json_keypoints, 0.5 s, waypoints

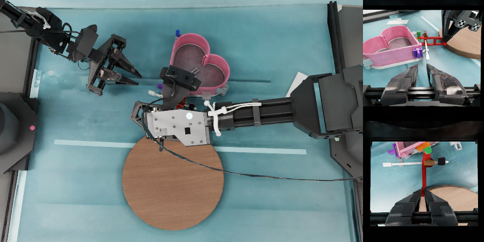R 32 41 47, 30 -10 -95, -35 -94 -1, 5. L 140 127 55, -34 -92 -20, -93 37 -8, 16. Camera -184 37 815, 27 -3 -96, 2 -100 4
{"right": {"points": [-3.5, 52.8, 160.5, 36.6, 52.7, 46.7, 27.7, 28.9, 46.5]}, "left": {"points": [181.2, 236.8, 79.4, 123.4, 133.4, 53.5, 156.6, 120.3, 56.5]}}

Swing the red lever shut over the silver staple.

{"right": {"points": [-3.5, 52.9, 160.5, 35.6, 50.2, 46.6, 28.6, 31.4, 46.5]}, "left": {"points": [177.1, 272.4, 145.9, 171.0, 164.0, 92.0, 200.2, 158.8, 110.3]}}
